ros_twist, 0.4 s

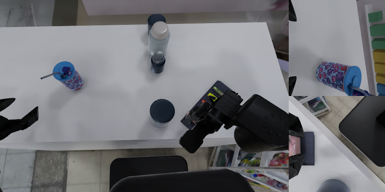R 264 -164 46, 0 0 -100, 72 69 0, 32. L 369 443 85, 75 -31 -58, -36 -93 3, 95. Camera 163 30 716, 32 -1 -95, -3 -100 0

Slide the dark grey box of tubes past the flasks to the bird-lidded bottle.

right_twist: {linear: {x: 0.001, y: 0.000, z: -0.023}, angular: {x: 0.00, y: 0.00, z: 0.00}}
right_gripper: {position: 0.032}
left_twist: {linear: {x: 0.000, y: 0.000, z: 0.000}, angular: {x: 0.00, y: 0.00, z: 0.00}}
left_gripper: {position: 0.095}
